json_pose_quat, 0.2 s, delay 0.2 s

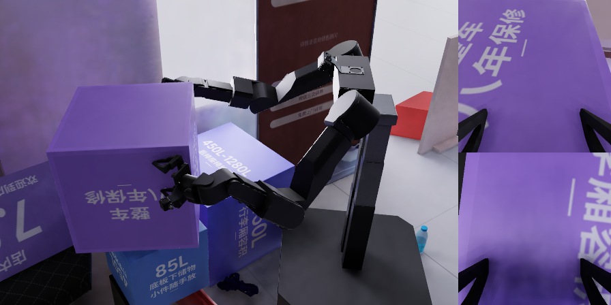R 656 69 977, 25 97 5, 10 2 -99, 99. L 555 476 969, 91 -40 -13, 15 3 99, 100. Camera 202 1562 1825, 12 -82 -56, -99 -14 0
{"right": {"position": [0.656, 0.069, 0.977], "rotation": [0.713, -0.688, 0.057, -0.123], "gripper": 0.099}, "left": {"position": [0.555, 0.476, 0.969], "rotation": [0.571, 0.610, 0.438, 0.333], "gripper": 0.100}}

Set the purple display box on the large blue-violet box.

{"right": {"position": [0.607, 0.081, 1.015], "rotation": [0.713, -0.689, 0.031, -0.128]}, "left": {"position": [0.552, 0.416, 1.005], "rotation": [0.594, 0.633, 0.383, 0.316], "gripper": 0.099}}
